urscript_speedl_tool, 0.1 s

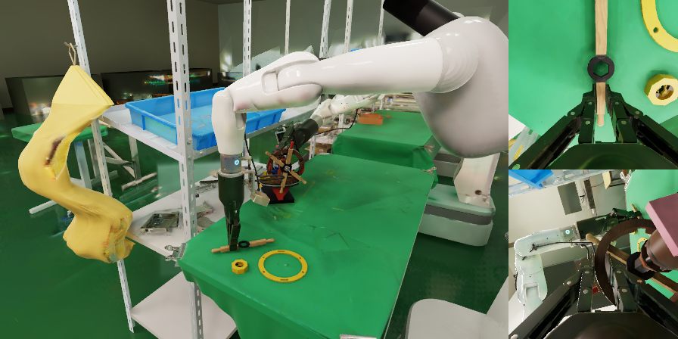R 95 316 1019, -57 19 -80, 27 96 4, 16. L -64 534 765, 0 100 -1, 30 -1 -95, 12. Camera 551, 0 35 94, 100 0 0

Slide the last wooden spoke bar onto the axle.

speedl(in_tool([0.000, 0.000, 0.000, 0.00, 0.00, 0.00]), a=5) # right
rq_move(255) # right
speedl(in_tool([0.017, -0.018, -0.078, 0.24, 0.17, 0.04]), a=5) # left
rq_move(255) # left
